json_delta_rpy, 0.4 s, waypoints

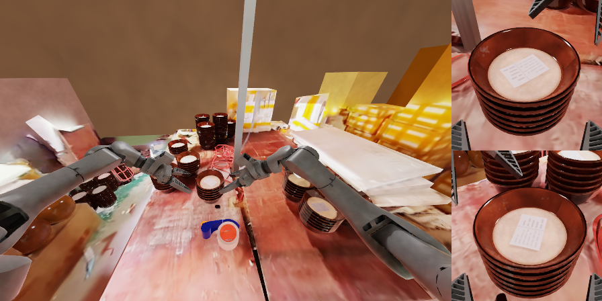R 531 16 155, 30 67 -68, 91 -41 0, 119. L 542 215 146, 19 -71 -68, -96 -26 0, 119. Base. Camera 42 23 644, 86 -1 -51, 0 -100 0

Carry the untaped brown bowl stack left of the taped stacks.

{"right": {"position": {"x": 3.6, "y": 2.8, "z": -58.2}, "rotation": {"roll": -1.3, "pitch": 0.5, "yaw": -0.5}}, "left": {"position": {"x": 3.2, "y": -17.7, "z": -58.1}, "rotation": {"roll": 1.3, "pitch": 0.6, "yaw": -0.2}}, "base": {"forward": -0.2, "left": -0.2, "turn_left": 0.0}}
